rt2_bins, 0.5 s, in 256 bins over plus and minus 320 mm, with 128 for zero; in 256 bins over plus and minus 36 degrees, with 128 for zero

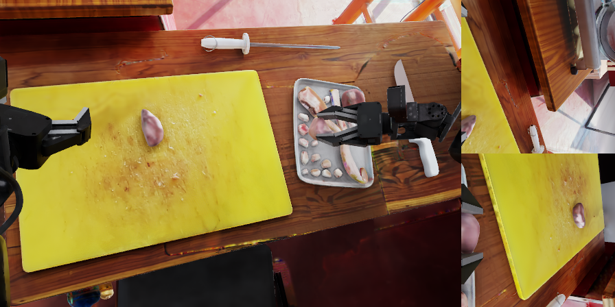R 376 -197 87, 14 78 -61, 99 -16 2, 43. L 356 323 218, 78 -23 -58, -27 -96 2, 107. Camera 142 185 705, 26 -25 -93, -6 -97 24

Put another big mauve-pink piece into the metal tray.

0 117 107 128 118 135 144 169 128 128 128 128 128 128 0
